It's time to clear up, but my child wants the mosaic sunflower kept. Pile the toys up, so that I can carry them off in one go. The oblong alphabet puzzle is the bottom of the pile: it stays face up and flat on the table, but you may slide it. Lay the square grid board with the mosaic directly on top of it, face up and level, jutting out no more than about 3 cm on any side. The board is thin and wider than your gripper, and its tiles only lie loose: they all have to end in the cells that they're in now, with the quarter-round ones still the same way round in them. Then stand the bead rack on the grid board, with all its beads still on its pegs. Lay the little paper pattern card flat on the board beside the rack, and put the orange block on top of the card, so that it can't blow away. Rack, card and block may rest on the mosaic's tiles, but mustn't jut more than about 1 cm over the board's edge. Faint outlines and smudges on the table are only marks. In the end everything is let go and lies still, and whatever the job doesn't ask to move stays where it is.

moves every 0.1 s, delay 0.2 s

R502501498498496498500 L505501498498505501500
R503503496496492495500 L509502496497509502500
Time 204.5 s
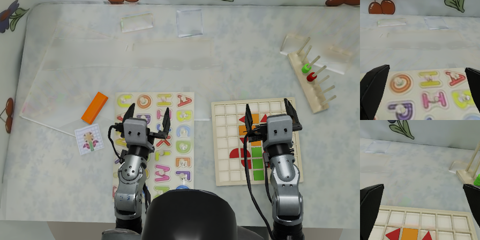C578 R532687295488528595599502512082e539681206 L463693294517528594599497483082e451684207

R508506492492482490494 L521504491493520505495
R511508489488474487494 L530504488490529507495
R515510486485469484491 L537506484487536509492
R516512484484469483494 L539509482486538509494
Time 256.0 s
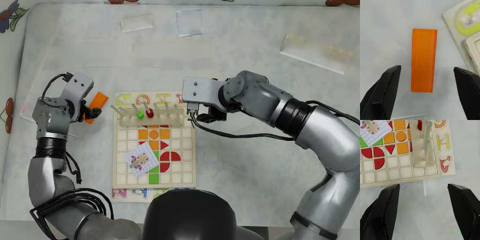C578 R492677290446584500514509599049e547623260 L419704297518594529585500448057e421650244

L499507501
L497513502
L496519501499501500500
L495520500
L497516500
L498512500
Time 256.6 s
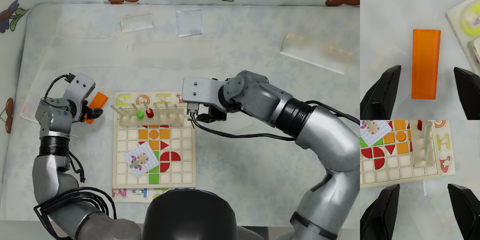C578 R492677290446584500514509599049e547623260 L419709298518594529585500447057e423652245

L498507499
L499504499
L499502499500500500460
L499501499500500500460
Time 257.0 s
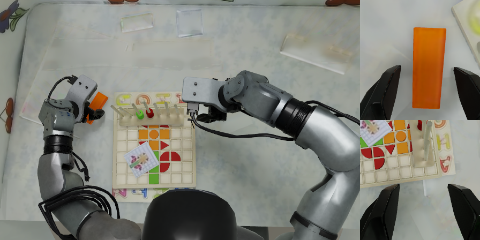C578 R492677290446584500514509599049e547623260 L418712298519594529585499447057e424654246

L500501499500500500460
L500501499500499500469
L500501499500499500469
L500500499500499500469
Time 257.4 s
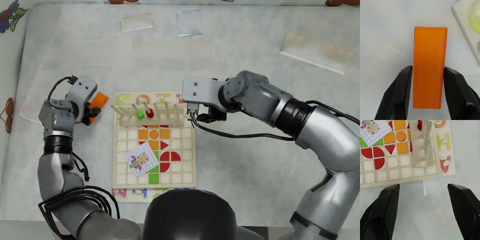C578 R492677290446584500514509599049e547623260 L418712298519594529584500446032e424654246

L499497499
L499493499
L500483499
L502475501
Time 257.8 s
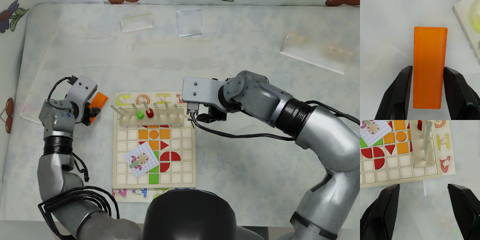C578 R492677290446584500514509599049e547623260 L418712298517594529585501447032e424654246

L503474502
L505478503
L504486502
L503492502
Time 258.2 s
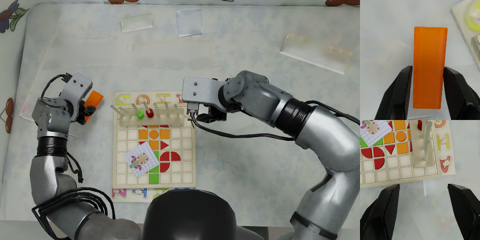C578 R492677290446584500514509599049e547623260 L417705297516594529585502447032e422651245

L502496501
L502496502
L502497502
L502498502
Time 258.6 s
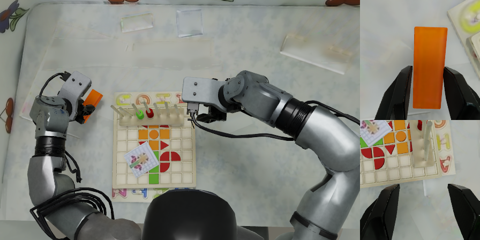C578 R492677290446584500514509599049e547623260 L417703298517594529585501447032e421649245

L501498501
hold
hold
hold
